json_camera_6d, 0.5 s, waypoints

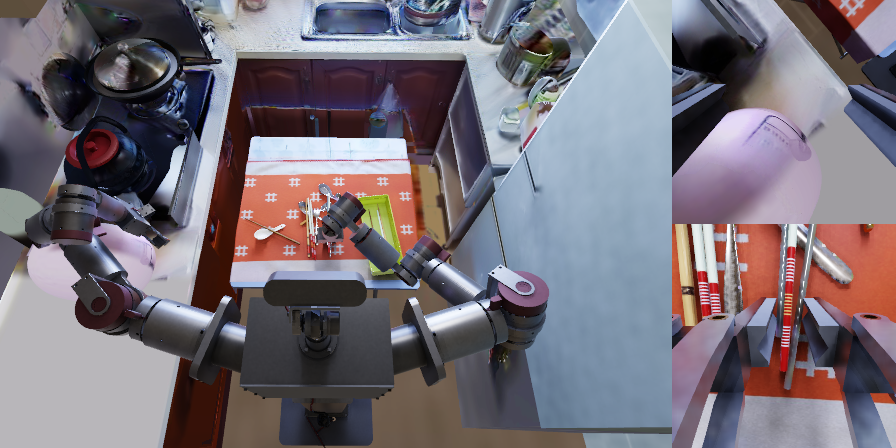R -24 59 1343, -3 16 99, 100 -6 4, 20. L -519 20 1068, -3 23 97, 72 68 -14, 82. Camera 1222, 1 -49 -87
{"right": {"position": [-0.024, 0.059, 1.343], "rotation": [-0.064, -0.986, 0.154, 0.997, -0.059, 0.041], "gripper": 0.020}, "left": {"position": [-0.519, 0.020, 1.068], "rotation": [0.694, -0.696, 0.182, 0.719, 0.680, -0.140], "gripper": 0.082}}

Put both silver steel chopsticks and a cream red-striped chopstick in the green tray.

{"right": {"position": [-0.023, 0.055, 1.338], "rotation": [-0.061, -0.987, 0.151, 0.998, -0.055, 0.041], "gripper": 0.000}, "left": {"position": [-0.518, 0.020, 1.068], "rotation": [0.694, -0.696, 0.182, 0.719, 0.680, -0.140], "gripper": 0.082}}
